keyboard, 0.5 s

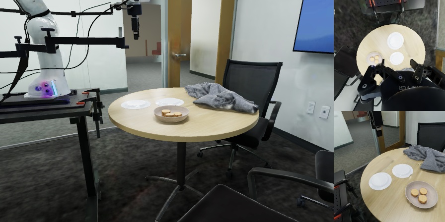R -160 16 1186, 2 99 11, -6 -11 99, 88. Camera 415, 0 34 94, 100 0 0

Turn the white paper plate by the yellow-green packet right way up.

> d20 f117 w8 k3 e24 j1
